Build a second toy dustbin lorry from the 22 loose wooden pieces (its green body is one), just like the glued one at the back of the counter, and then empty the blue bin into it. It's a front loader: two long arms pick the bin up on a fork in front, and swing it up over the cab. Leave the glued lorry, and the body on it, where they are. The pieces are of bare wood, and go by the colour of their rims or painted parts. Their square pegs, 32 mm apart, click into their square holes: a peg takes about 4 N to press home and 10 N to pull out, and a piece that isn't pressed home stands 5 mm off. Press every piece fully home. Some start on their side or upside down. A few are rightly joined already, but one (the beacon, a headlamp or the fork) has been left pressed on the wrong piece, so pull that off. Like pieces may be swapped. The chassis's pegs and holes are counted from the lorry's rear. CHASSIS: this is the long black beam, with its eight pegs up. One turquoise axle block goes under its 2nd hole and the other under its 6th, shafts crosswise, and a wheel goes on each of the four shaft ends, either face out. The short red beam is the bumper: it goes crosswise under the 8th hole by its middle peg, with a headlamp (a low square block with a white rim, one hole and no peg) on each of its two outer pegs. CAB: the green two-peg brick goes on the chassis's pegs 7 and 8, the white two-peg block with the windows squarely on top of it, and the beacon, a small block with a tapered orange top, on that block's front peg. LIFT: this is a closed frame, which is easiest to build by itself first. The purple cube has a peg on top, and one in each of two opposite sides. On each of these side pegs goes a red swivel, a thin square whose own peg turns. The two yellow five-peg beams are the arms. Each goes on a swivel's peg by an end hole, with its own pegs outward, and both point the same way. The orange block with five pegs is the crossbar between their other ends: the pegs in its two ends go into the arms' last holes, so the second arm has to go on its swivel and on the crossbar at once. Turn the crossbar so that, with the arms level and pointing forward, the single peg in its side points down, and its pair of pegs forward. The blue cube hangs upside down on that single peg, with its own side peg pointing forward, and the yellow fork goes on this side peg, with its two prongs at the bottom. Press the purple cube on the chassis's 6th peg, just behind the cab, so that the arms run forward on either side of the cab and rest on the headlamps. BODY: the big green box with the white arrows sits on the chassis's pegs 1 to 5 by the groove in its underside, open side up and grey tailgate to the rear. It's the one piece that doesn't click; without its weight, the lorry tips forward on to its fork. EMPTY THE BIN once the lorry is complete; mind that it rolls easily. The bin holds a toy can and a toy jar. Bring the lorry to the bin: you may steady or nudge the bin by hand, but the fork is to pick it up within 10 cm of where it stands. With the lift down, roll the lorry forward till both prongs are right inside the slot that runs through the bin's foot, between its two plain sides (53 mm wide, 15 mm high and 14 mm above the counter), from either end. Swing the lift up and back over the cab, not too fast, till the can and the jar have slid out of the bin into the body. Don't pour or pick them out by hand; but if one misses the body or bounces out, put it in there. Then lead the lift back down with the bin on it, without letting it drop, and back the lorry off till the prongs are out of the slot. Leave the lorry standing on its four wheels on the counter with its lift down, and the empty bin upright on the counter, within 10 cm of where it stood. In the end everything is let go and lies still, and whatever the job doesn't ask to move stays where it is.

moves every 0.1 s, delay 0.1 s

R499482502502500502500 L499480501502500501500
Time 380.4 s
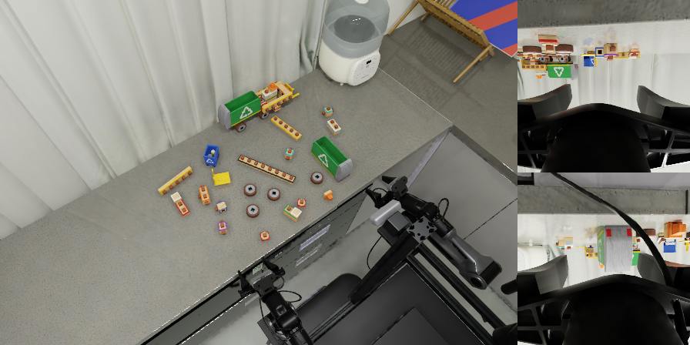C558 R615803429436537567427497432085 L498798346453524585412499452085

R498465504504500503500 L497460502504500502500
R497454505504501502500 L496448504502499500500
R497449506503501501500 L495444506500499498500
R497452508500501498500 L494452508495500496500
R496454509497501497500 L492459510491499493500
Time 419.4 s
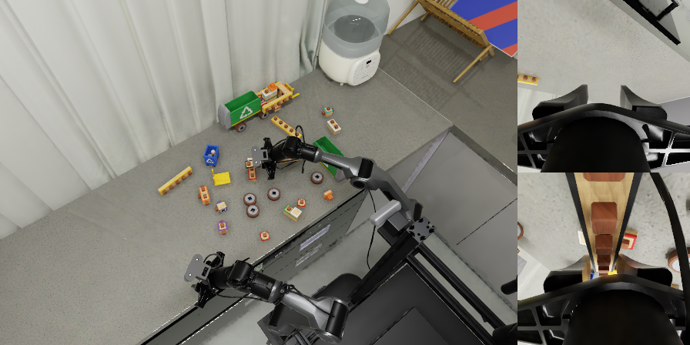C558 R503799450451585520511529405031 L458773326438576522468501405041

L485493502
L485493503
L485493503
L485493503
L487494502
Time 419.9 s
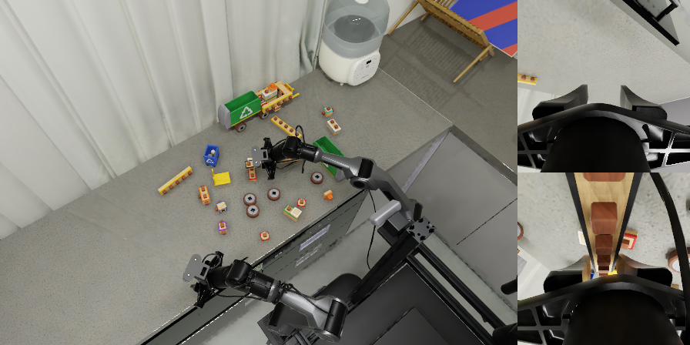C558 R503799450451585520511529405031 L456772327439576521468501405041

L491494501
L494495500
L496497499
L498498500
hold
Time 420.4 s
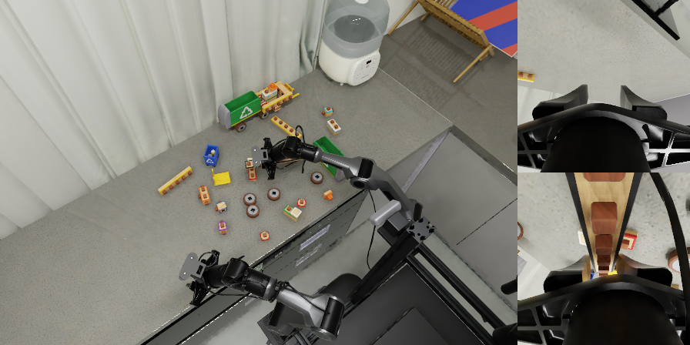C558 R503799450451585520511529405031 L454771327437575521468500405041

hold
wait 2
R500506500
R500510501500500501490
R499512501
R498508501
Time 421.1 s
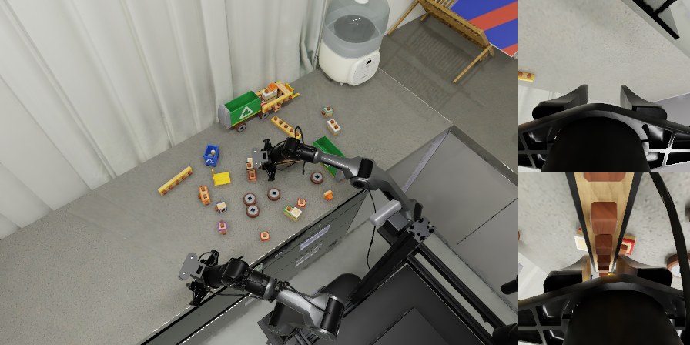C558 R503803450452586519512528405031 L454771327437575521469500405041

R498501502501500503490
R498500501501500504490
R499500501501500503490
R499500502501500503490
R499498502501500503490
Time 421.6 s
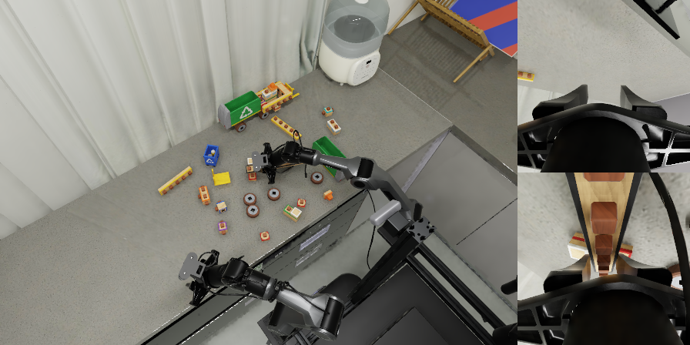C558 R503807450451585519512528405031 L454771327437575521468500405041

R499496502
R500495502
R500495502
R500495502
R500495502
R500495502
